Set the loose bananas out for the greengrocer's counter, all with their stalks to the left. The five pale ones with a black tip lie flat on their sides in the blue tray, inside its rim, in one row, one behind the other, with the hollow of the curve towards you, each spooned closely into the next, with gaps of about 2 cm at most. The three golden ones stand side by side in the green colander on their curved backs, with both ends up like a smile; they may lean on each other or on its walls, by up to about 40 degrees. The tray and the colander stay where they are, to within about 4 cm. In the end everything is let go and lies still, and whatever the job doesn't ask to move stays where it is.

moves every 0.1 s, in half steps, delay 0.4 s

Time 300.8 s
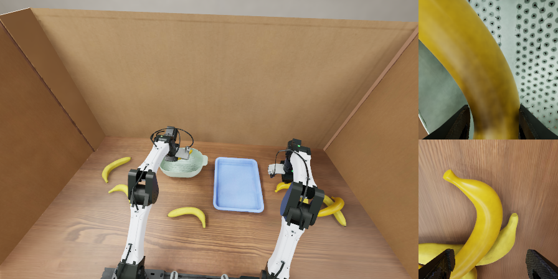C547 R608699369520598508509490599057 L453706409501593537492537407038

R507546491490500503500 L498510500
R505548490490500505500 L498510500
R505550490490502505500 L498508500
R503550488488502505500 L498508500
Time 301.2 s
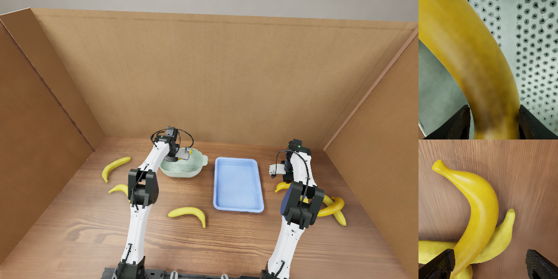C547 R610700371522597509508489599057 L453707409501593537492537407038

R501550484486502505500 L498506498
R501550486486502505500 L500504500
R501550486488502505500
R501542486490502505500
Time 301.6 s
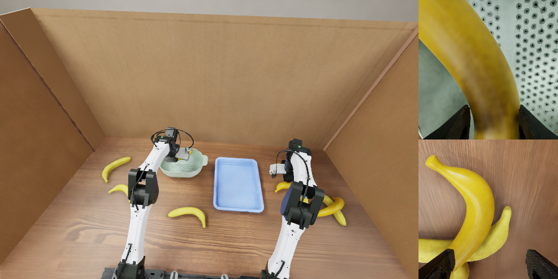C547 R610700371523597510508488599057 L453707409500593537491537407038

R501524490494500504500
R502510496
R498504500
R496502500
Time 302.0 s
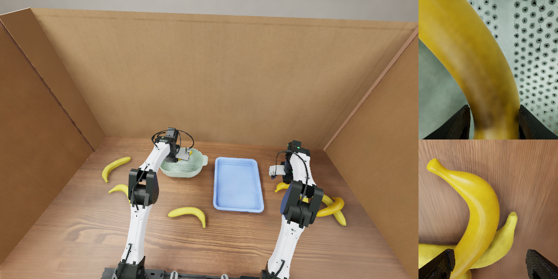C547 R610705370522598505508493599057 L453708409499593537491536407038

R496502500
hold
hold
hold
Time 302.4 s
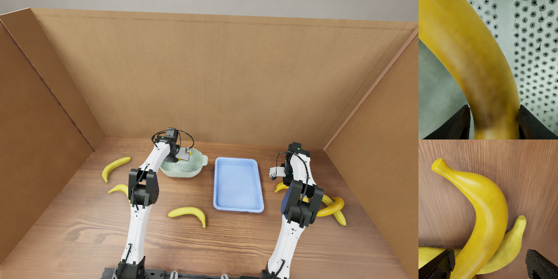C547 R611706369521598504509494599057 L453708409499593537491536407038

hold
R502522504 L502520500500504500490
R506544506 L506538500500506498490
R510560503496498504500 L508548493498508498490
R512568499494498506500 L507546491498510496490
R512560499496498504500 L508534493498510496490
R510548499 L508522495498508496490
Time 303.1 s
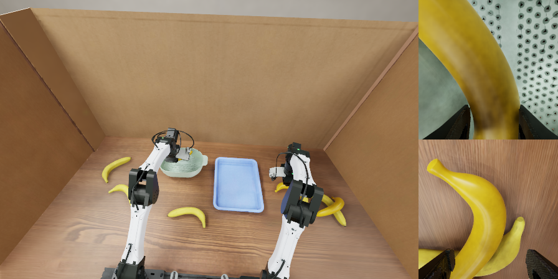C547 R611708370522597506508492599058 L453711410499593538492538408038

R506532500 L506508502500506496490
R506526500 L506508504500506496490
R504516498 L504508506498506498490
R504508498 L505508508498506498490
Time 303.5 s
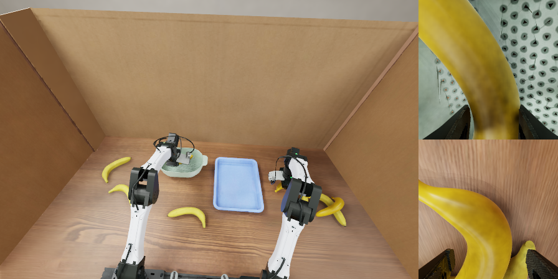C547 R613719371520598504507494600058 L454717409500593537490537408038

R502504498 L505506508500506498490
L505504508
L504504506
L504506506
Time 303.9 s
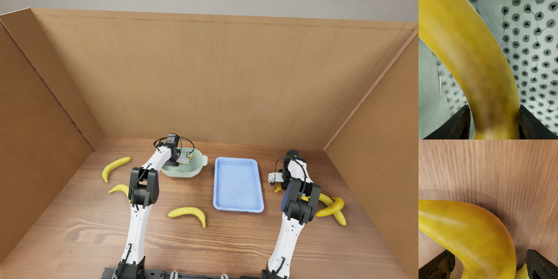C547 R613721371520598504507494600058 L454718409500593537490537408038

L504506506
L504504506
R502500500500500500460 L504504504500502496517
R500498500500500500460 L502504502498500498517
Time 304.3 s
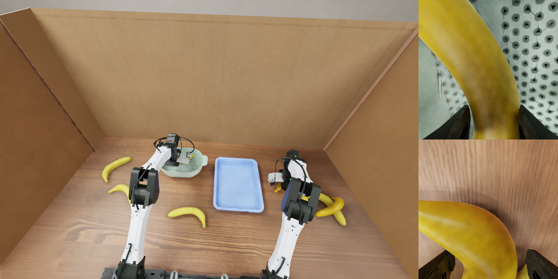C547 R613722371519598504507494600058 L454718410500593537489537408038

R500498500500500500463 L500504500498500498514
R500498500500500500465 L496496500
R500498500500500500466 L496486502
R500498500500500500466 L496486502
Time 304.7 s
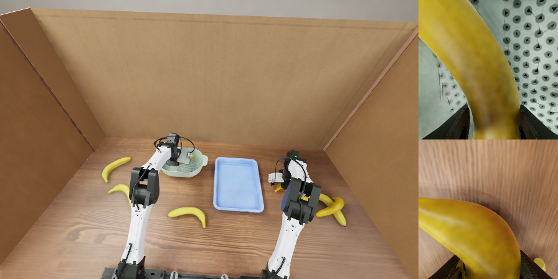C547 R614722370519598504507494600036 L455719410502593537488537408054

R500476506502500500490 L496472502
R501452512506500498490 L498460502506500500500
R495426516508502499490 L498446502508500499500
R492404521510504501490 L498434498508500499500
R472400526513510509490 L500414494508502499500
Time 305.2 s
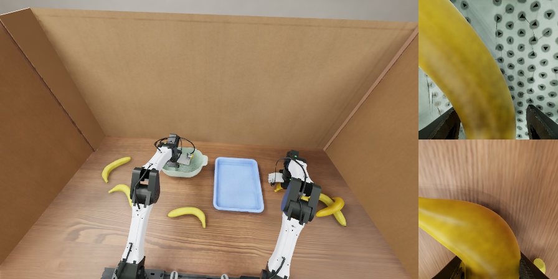C547 R613722370519598504507495600035 L455720409502594535488535407054

R452404530515518515490 L504394494512504497500
R438422529514522523490 L516378493518512493505
R426440530512524525490 L527370486521518488505
R436460531512518521490 L525394482517516491500
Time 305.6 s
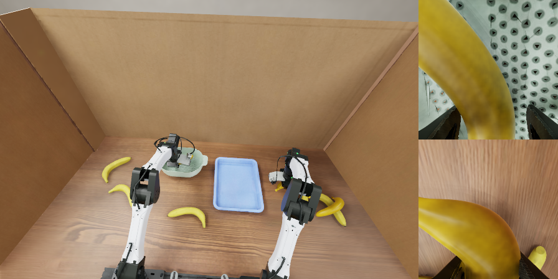C547 R612714369515599500508499600035 L455718408502594533487533406054

R438476527510516521490 L538416469513522489500
R441484520506516522490 L549436458511526489500
R449482518505514518490 L549454458507526489500
R447480522505514516490 L561448455511528489500
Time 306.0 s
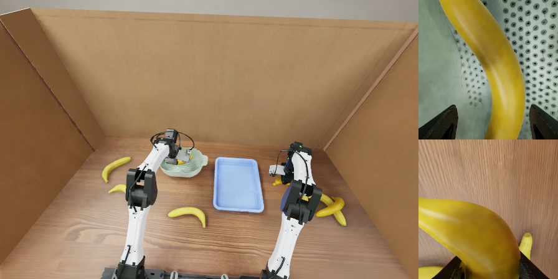C547 R604705370504600501519498598035 L457702407508591540483541410058

R445478520503514518490 L569444451513528487500
R441474520505514520490 L574446440513530485500
R441472522505516520490 L578444440515532485500
R439470521505516520490 L578446438515532485500
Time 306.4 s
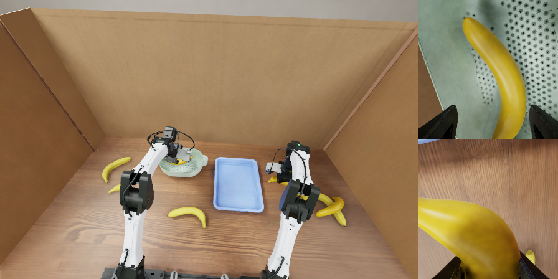C547 R598705370495600500527501596035 L463696403518589543476546415058

R440468523507516520490 L577452436513532485500
R437468521505514520490 L579458434513532485500
R437464519506514522490 L579460434513532485500
R440464523507514520490 L575464434513530485500
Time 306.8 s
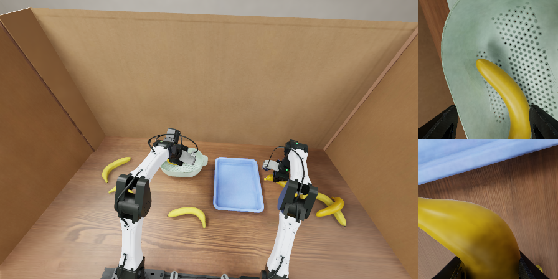C547 R592703371485599500534505594035 L474689396531584546468554422058

R439466521507516520490 L571466435513528485500
R439464519505516520490 L569468433511528485500
R439460515505514520490 L569470433511528485500
R439458515505514520490 L571470433511528485500
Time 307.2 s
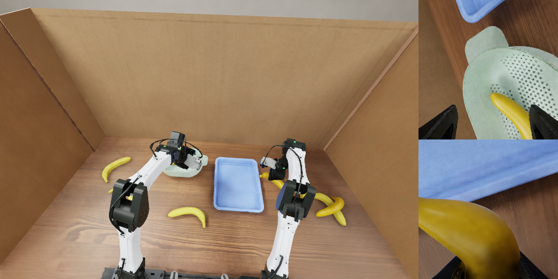C547 R585701372476597502540508591035 L486685388544577546460562432058

R437454513505514520490 L571474431511528487500
R437452511506514522490 L569476431511528487500
R436450509506514522490 L569478431511528487500
R436448507506514522490 L567478431511528485500
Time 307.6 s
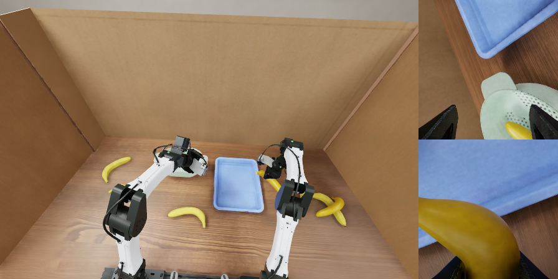C547 R579700373468595503545512588035 L497681381556571544457570443058

R434442507507514520490 L567480429511528485500
R434434509509514519490 L565482429511528485500
R434428509511514519490 L565484427511528487500
R436430509510514521490 L565488427511528487500
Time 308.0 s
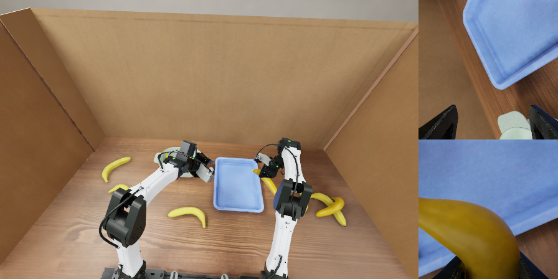C547 R573699374459591503550519584035 L509678373566564540454576454058

R434432507510516521490 L567492427511530487500
R434434507508516521490 L567496427511530487500
R436434503508514521490 L561500431509528487500
R438434505508512521490 L558512438507524489500
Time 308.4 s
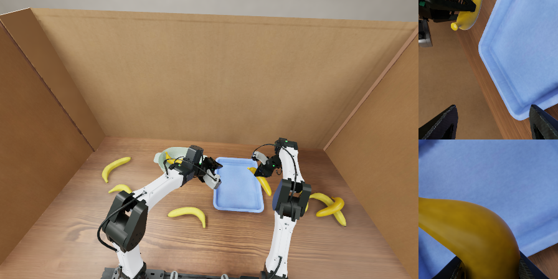C547 R566696375453588507554523581035 L520676365576556534455583466058

R444436502507512520490 L550522446503522492500
R448440502507510518490 L545534453502518496500
R452440500507508514490 L537546461498514500500
R456442499509506511490 L530550466496512502500
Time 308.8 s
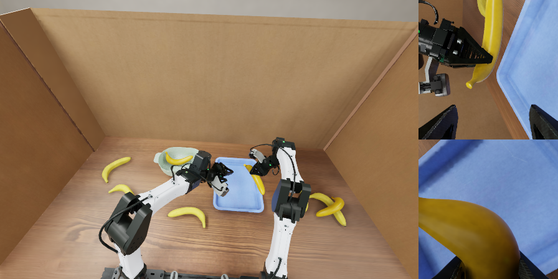C547 R560694376446583511558528576035 L532674357585546526458589480058

R464446501509504509490 L518542473496508502500
R466446499509502509490 L514538477496506502500
R468448498509502509490 L512536479494504502500
R466448499509502509490 L515538481494504502500
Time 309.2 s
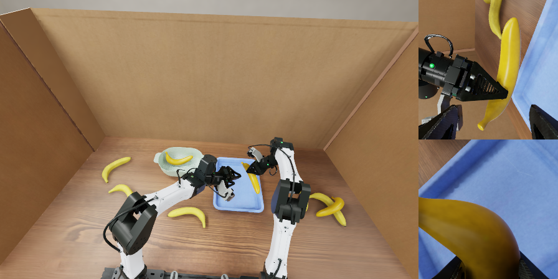C547 R556692377442580514561531573035 L539675352589541521460591487058

R464446499509502507490 L517538483494504502500
R464444499511502507490 L517536483494504502500
R468446498511502507490 L513530485494504502500
R470446498509502507490 L511524487
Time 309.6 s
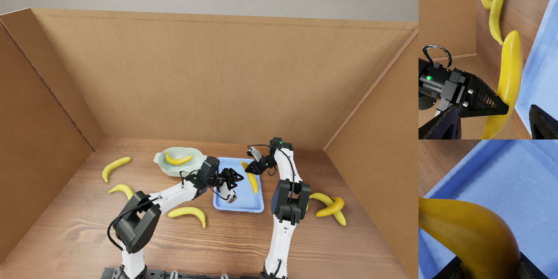C547 R554692377440579515561534572035 L542676351589541519461591489058

R472448498509500507490 L509516489
R474450498510500505490 L509512489
R474452498510498503490 L509510489
R474452498510498503490 L507510491
